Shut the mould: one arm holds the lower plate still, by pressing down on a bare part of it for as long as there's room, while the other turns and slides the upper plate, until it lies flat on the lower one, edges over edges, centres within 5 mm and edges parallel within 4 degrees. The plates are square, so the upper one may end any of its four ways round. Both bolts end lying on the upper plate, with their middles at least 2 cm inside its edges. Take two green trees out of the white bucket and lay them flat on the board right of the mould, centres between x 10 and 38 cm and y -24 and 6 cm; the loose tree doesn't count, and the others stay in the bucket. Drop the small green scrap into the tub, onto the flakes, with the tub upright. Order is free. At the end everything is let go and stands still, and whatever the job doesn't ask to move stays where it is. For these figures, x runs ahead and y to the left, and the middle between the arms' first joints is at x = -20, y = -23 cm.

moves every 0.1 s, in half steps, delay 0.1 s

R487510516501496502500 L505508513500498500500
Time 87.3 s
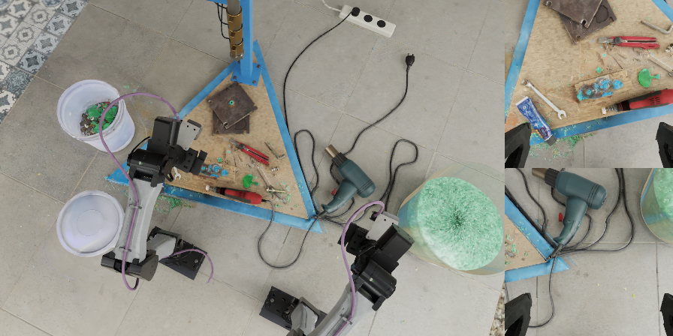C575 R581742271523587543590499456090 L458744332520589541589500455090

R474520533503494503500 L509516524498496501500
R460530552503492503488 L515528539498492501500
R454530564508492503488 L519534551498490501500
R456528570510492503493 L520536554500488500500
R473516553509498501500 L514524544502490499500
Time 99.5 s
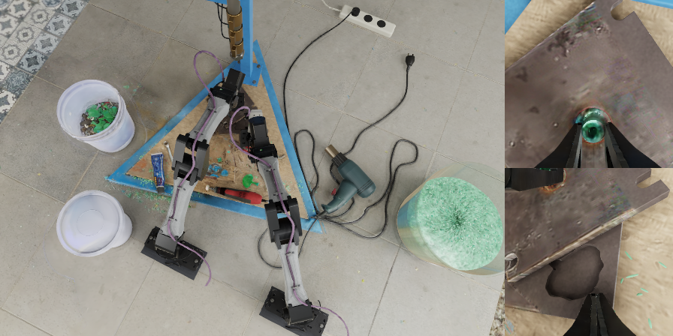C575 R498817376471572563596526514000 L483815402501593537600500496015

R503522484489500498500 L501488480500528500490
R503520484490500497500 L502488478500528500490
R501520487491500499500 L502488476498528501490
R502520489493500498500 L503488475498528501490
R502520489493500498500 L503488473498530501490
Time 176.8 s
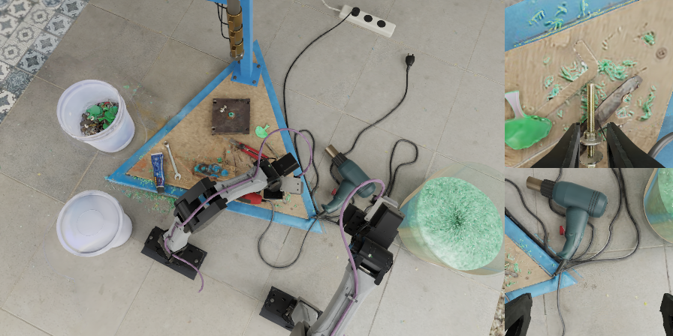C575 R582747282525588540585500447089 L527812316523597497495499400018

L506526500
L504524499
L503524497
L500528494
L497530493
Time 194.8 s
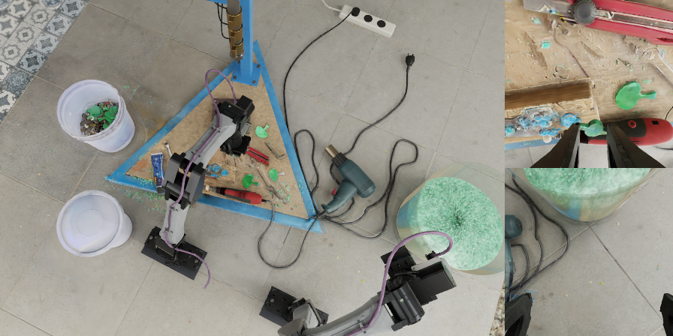C575 R608743247545586522544500410089 L489796344503598481594490467019

R517484427500530496500 L583400511533520468490
R514482424502530495500 L585396511534520466490
R512482419502532495500 L588394512534522466490
R509484422500530496500 L585396511534520466490
R507484423500530496500 L588394505534522466490
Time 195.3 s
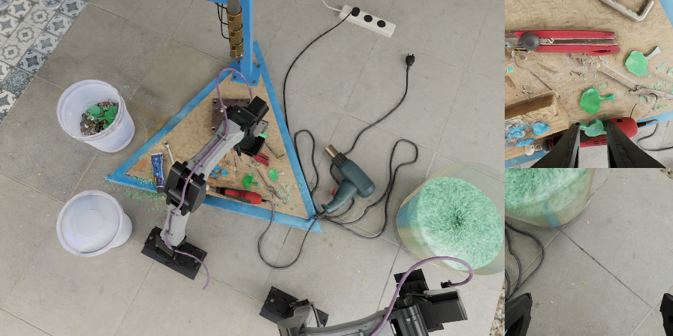C575 R613742231550586512523500403089 L503787343514599491588483455019

R505486421500530496500 L589394498535522463490
R505484423500530496500 L587396499533520464490
R505482421500530494500 L592396493535520463490
R507482423500530494500 L595396490535520461490
R508482424500528494500 L591398487535520463490
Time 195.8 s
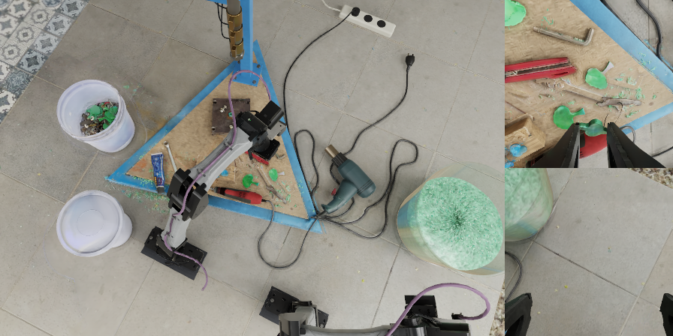C575 R615742214552585501502500400089 L517780340525597499579479442019

R505484451500518494500 L594400482535520461490
R505486479500508496500 L594402477535520461490
R507490495 L593406475533518462490
R506490498 L593412469531518463490
R506492498 L592416465531516463490
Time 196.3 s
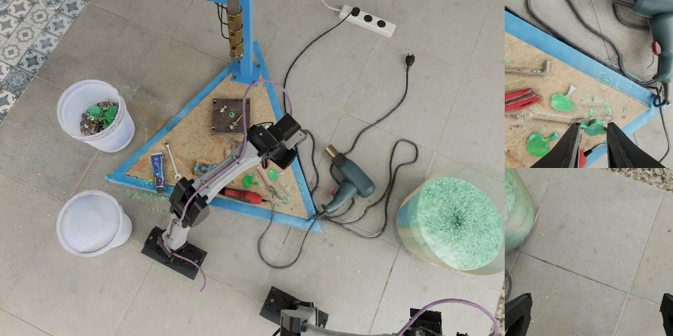C575 R615740207553584495492500400089 L533773334538592506567477430019

R506492498 L591416464531516463490
R506494498 L569416478528510466490
R503498497 L570412482528508466490
L573410479529508463490
L583410471531510463490
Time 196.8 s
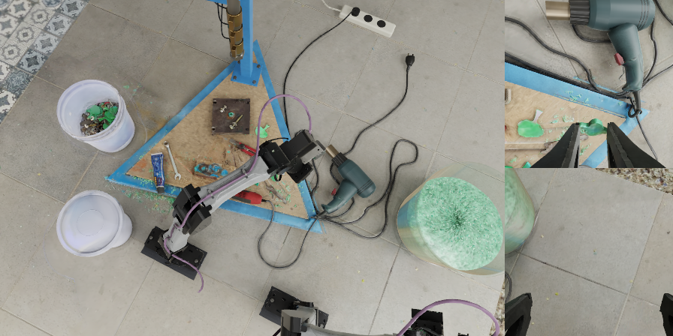C575 R615740207554584495491500400089 L546772325548587508556477421019

L568414476528508466490
L572410475527508464490
L575410478526508462490
L584408473528510462490
L569414478525508465490
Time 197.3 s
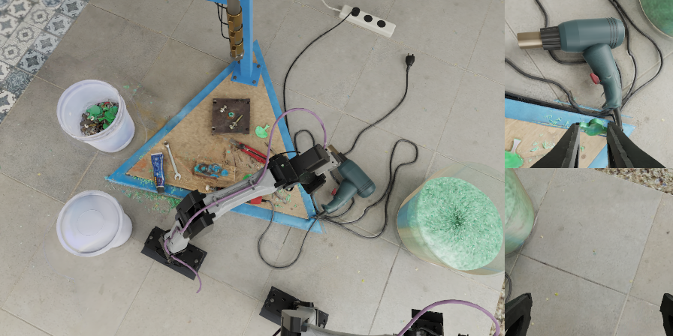C575 R615740206554584495491500400089 L558769317557581512547480414019

L574418474525510465490
L580420474525510465490
L589422469527512464490
L577430477522510468490
L581426476524510467490
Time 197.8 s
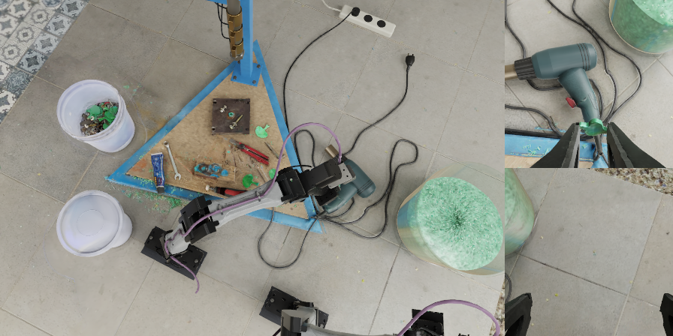C575 R615739206554584495491500400089 L569765308566574513537482409019

L583420477525510465490
L596414470528512460490
L579418477523510464490
L581422472523512464490
L584424473525512463490
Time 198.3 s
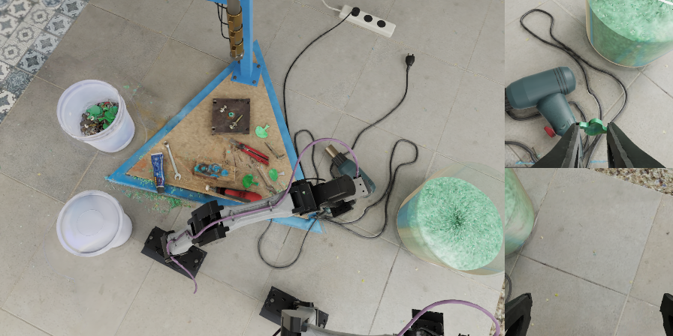C575 R615739206554584495491500400089 L581765300573567512528487405019

L591422470525512463490
L595434462523512464490
L590440462521510464490
L580444470518506468490
L560438484515502471490
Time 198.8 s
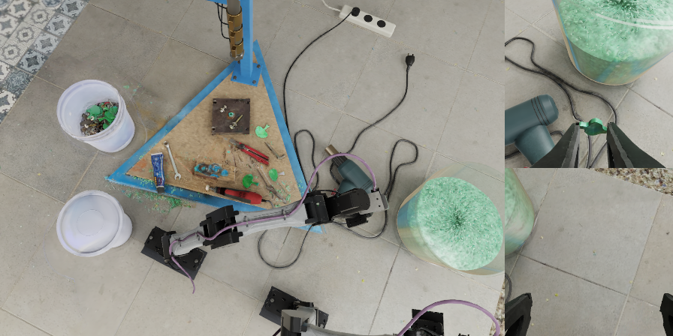C575 R615739206554584495491500400089 L595767292579560510518493402019

L552432491514502469490
L547430493512502470490
L550430490512502470490
L549434488511502472490
L542436486512502474490
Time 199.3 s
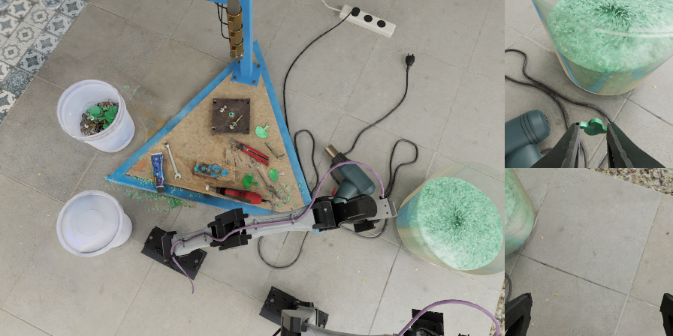C575 R615739206554584495491500400089 L602769289582557510516495401019

L537434490510502475490
L536432493510500475490
L536430493509500473490
L535432491509500473490
L529432493508500476490
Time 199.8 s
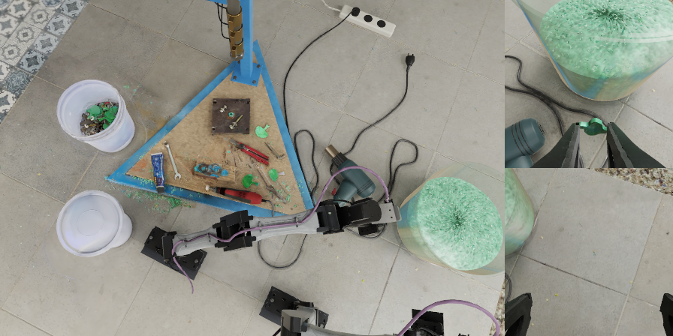C575 R615739206554584495491500400089 L605770287583555510514497401019

L526430496508500476490
L523426500508500476490
L522426500508500476490
L520426501506500476490
L520426501506498476490
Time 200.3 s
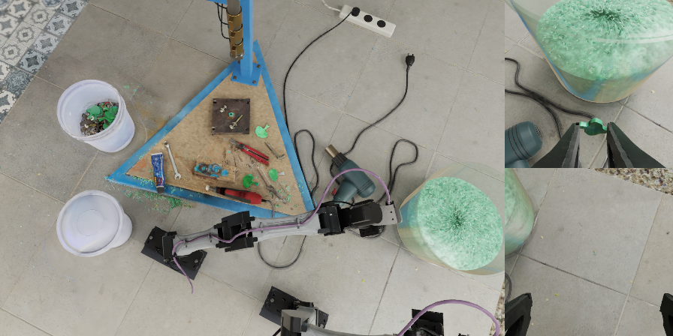C575 R615740206554584495491500400089 L607771286583554510513498401018

L517434500505498479490
L513450500505500485490
L506468498503500490490
L500482500
L498492501
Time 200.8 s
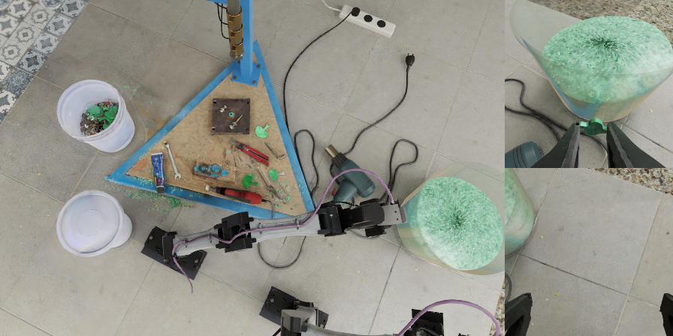C575 R615740206554584495491500400089 L610763286588546512514499401018

L496498500
L496498500
L496498500
L496498500
L496500500
L496498500
L496494500
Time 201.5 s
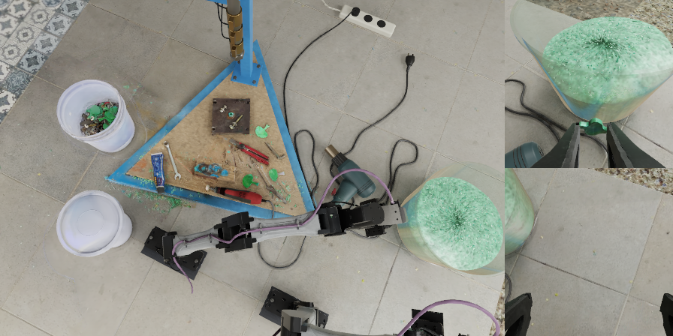C575 R615740206554584495491500400089 L610763287588546512514499401018

L497488499
L497488499
L498488501
L498492501
hold
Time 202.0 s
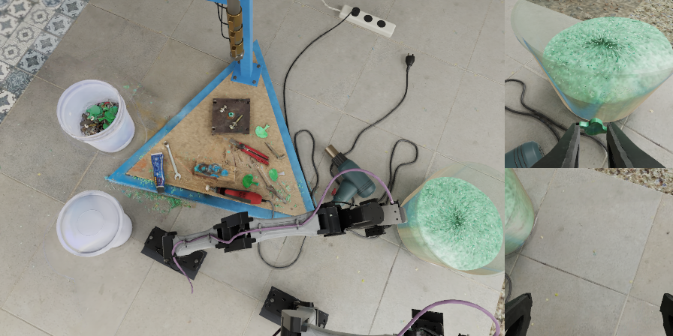C575 R615740206554584495491500400089 L609762286588546512514499401018

hold
hold
hold
R496504512500498500500 L485512506497498510490
R493508522499496503500 L472522511496498517490
R487514539499492503500 L447536518493494526490
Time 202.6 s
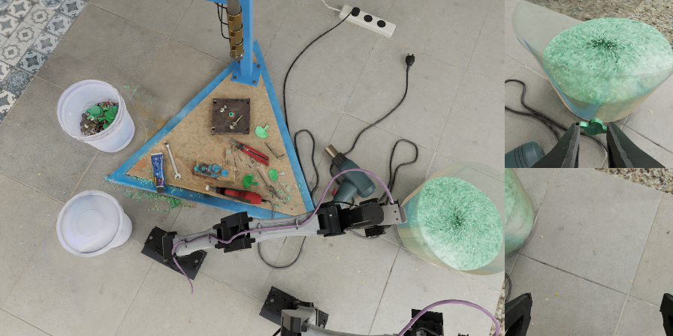C575 R615740207554584495491500400089 L608762286588547512514499401018

R484514553499488503500 L429546522489492534490
R485512544499492503500 L435542527490492531490
R485510540496494501500 L432544534489490534490
R484512542497494503500 L425554535489490538490
R484512538497494503500 L431556526488492537490
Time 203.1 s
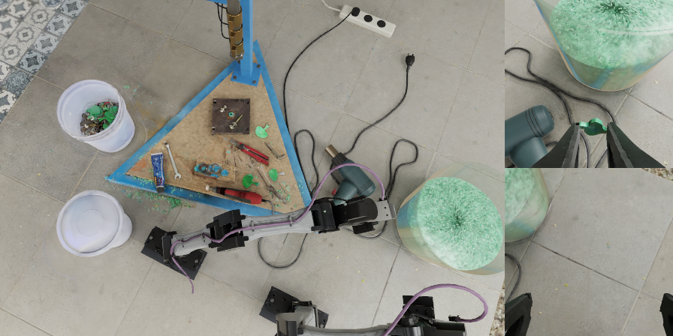C575 R613744216551586500500500400089 L598767289578561513517498402018

R484512538497494503460 L426558526487492539490
R483516539495494504460 L422558525485490540490
R484514536495494504462 L429552522486492535490
R483514539495494504481 L423552523486492537490
R481514539495496504490 L417554523485492540490
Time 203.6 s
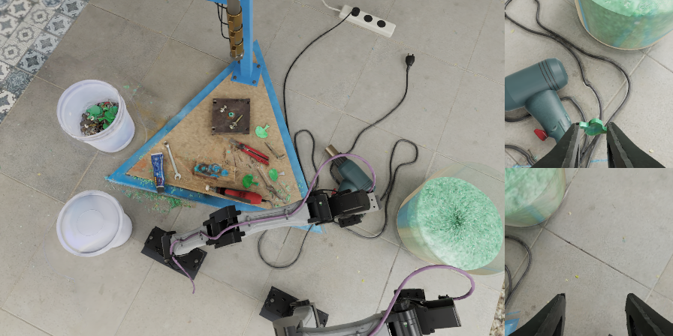C575 R610748226548588504508500400037 L586775295563577513523498403018

R483514534497496503500 L425550517486492537490
R482516537497496503500 L419554518485492540490
R483518539495496504500 L415556519483492541490
R484514538494494502500 L425548516486492535490
R486514537496494501500 L422550519484492538490
